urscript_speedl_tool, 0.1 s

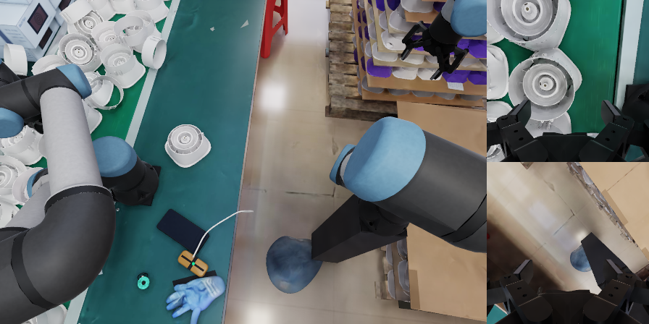R 473 605 565, -2 100 -2, 66 0 -75, 85. L -559 747 447, 0 100 1, 99 0 -13, 85. Camera 1205, 0 91 42, 100 0 0

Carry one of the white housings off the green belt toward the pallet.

speedl(in_tool([0.000, 0.000, 0.000, 0.00, 0.00, 0.00]), a=5) # right
rq_move(0) # right
speedl(in_tool([0.007, 0.002, -0.004, 0.00, 0.00, 0.00]), a=5) # left
rq_move(0) # left
